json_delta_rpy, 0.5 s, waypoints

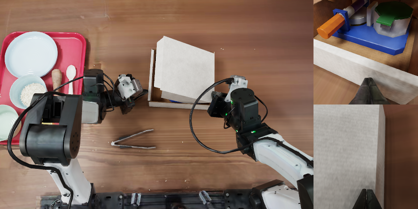R 323 -141 75, 72 27 -64, -1 -92 -39, 0. L 350 84 38, 31 -86 -40, -94 -34 0, 0. Camera 45 44 905, 29 0 -96, -2 -100 -1

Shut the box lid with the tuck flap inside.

{"right": {"position": {"x": 14.2, "y": 57.2, "z": 58.0}, "rotation": {"roll": -5.6, "pitch": -2.2, "yaw": 4.6}}, "left": {"position": {"x": 2.2, "y": 4.0, "z": -1.3}, "rotation": {"roll": 0.4, "pitch": -0.4, "yaw": 0.3}}}
